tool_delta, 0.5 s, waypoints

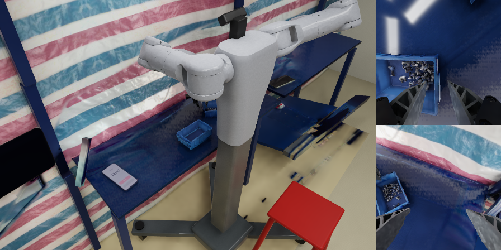R 299 767 1395, -53 82 22, 39 1 92, 82. L 76 912 1244, 25 97 4, -96 25 -14, 31. Camera 968, 0 64 77, 100 0 0

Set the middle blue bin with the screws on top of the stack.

L499500507501499500469
